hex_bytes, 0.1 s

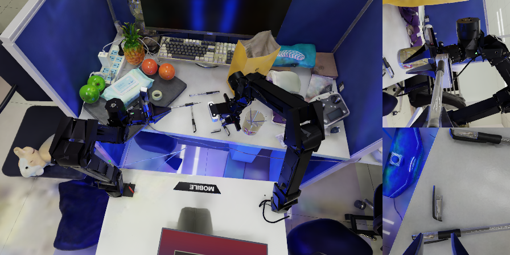R 143 818 469, -35 93 -8, -25 -1 97, 23. L -80 717 460, 97 0 25, 4 -99 -16, 8. Camera 894, 1 88 47, 100 -1 0

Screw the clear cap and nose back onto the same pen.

80080281280B7FA803BBD800800800800800755FFF
